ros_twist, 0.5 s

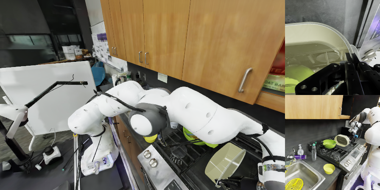R 408 -437 160, -8 68 -73, -99 2 13, 6. Camera 3 -529 763, 40 79 -46, 88 -47 -5

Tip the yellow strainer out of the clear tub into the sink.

twist: {linear: {x: 0.000, y: -0.001, z: -0.001}, angular: {x: 0.00, y: -0.01, z: -0.01}}
gripper: {position: 0.000}
